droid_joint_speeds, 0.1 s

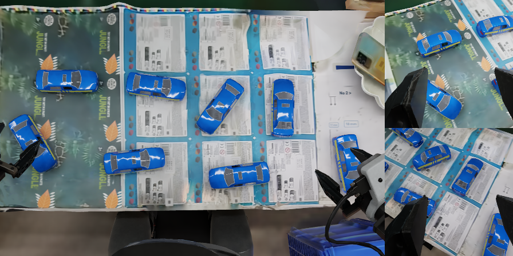R joints 19 -46 -62 -44 27 70 74, 179 -260 210, 64 43 -64, 53 -85 -4, 66. L joints 5 50 51 -41 -9 80 -74, 220 274 185, 70 -34 -63, -39 -92 6, 66. Camera 150 3 865, 13 -3 -99, 1 -100 3

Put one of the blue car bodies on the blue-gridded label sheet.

[-0.05, -0.42, 0.42, 0.22, 0.07, -0.27, -0.10, 0.25, 0.05, 0.05, -0.15, 0.00, -0.02, -0.15, -0.03, 0.25]
